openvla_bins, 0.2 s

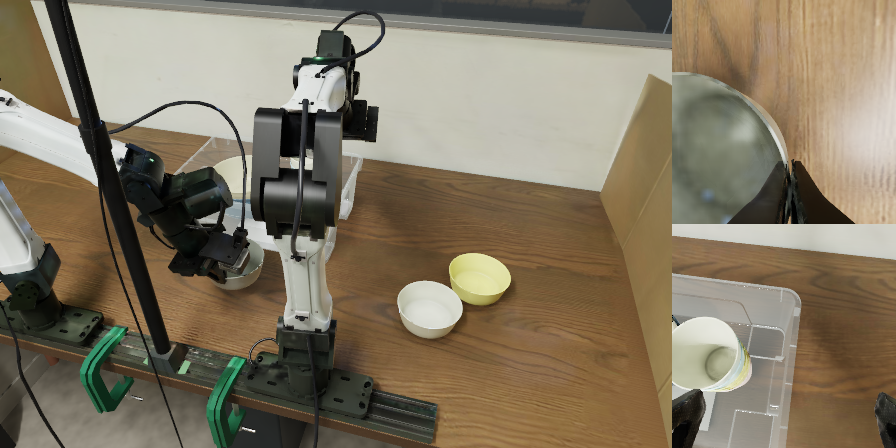R 15 -177 964, 13 15 98, 99 8 -15, 93. L -212 98 908, 34 68 65, -31 73 -61, 4. Camera 728, 1 -79 -62

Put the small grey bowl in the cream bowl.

166 162 130 110 156 146 255 127 90 108 127 118 124 0
